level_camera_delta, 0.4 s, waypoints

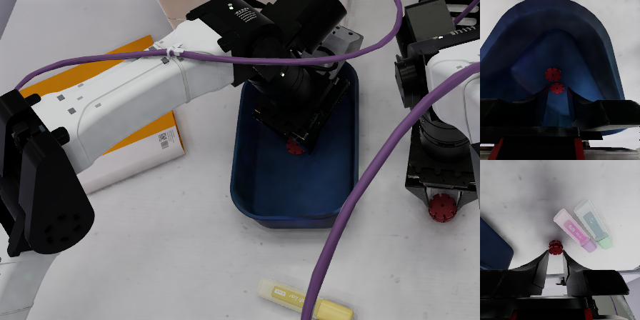R 67 658 280, 3 99 10, 97 -1 -26, 30. L -105 670 397, 15 97 19, 75 1 -66, 41. Camera 689, -24 85 47, 96 27 0

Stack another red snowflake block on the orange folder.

R500503500499499500489 L500500500500500500499
